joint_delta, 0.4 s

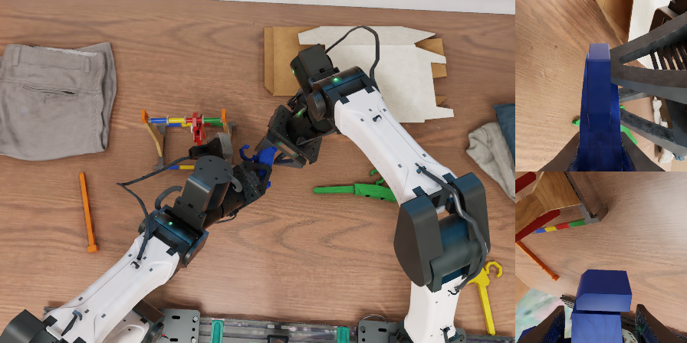R joints 29 120 98 -62 -38 49, 326 37 135, -21 58 -79, -39 -79 -47, 43. L joints -31 70 29 6 12 -66, 286 46 142, 59 -57 -56, 19 -58 79, 20. Camera 48 39 921, 29 2 -96, 6 -100 0

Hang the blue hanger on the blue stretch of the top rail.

R436439559380521421501 L497458487458475530480
